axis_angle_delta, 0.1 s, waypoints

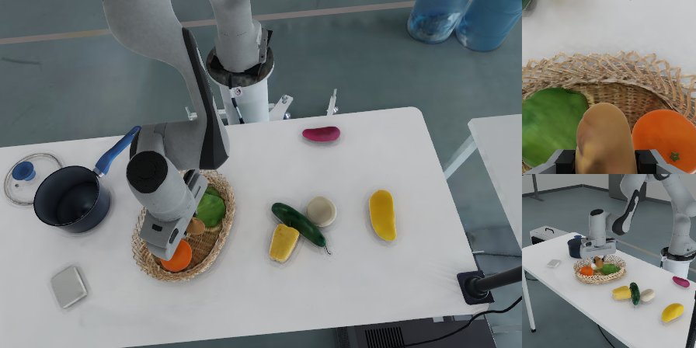R 638 78 112, -1 -1 -100, 99 -11 -1, 40. Camera 836 356 895, -42 -16 -89, -26 96 -5

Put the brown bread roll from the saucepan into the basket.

position: 0.2 -0.1 -2.2; rotation: -0.63 -0.77 -0.11 0.3; gripper: 3.7
